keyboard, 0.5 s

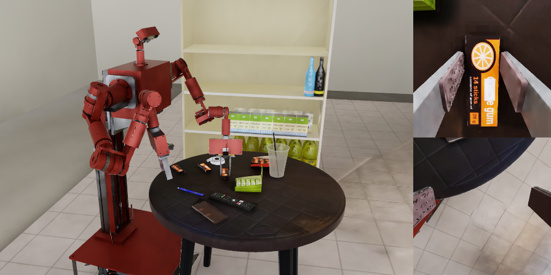R -156 654 1406, 21 98 -3, 30 -9 -95, 94. L 92 844 1805, -1 97 -26, -100 0 4, 35. Camera 871, 0 34 94, 100 0 0

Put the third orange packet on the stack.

L> a31 r22 w33 q8 z11
